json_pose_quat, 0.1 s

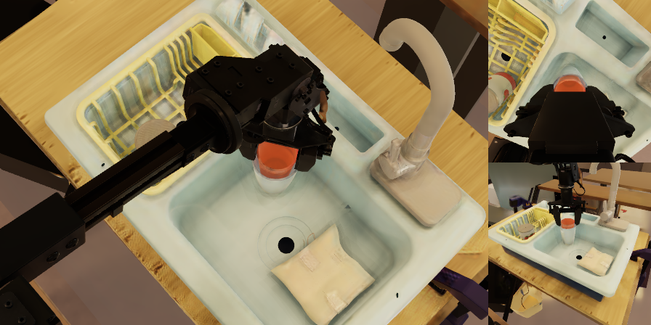R 330 -2 110, 2 1 -100, 53 -85 1, 40. Camera 123 -168 733, 26 27 -93, 72 -70 0
{"arm": {"position": [0.330, -0.002, 0.110], "rotation": [0.001, -0.961, -0.275, -0.012], "gripper": 0.040}}

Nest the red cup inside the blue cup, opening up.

{"arm": {"position": [0.330, -0.004, 0.107], "rotation": [0.007, -0.961, -0.277, 0.001], "gripper": 0.000}}
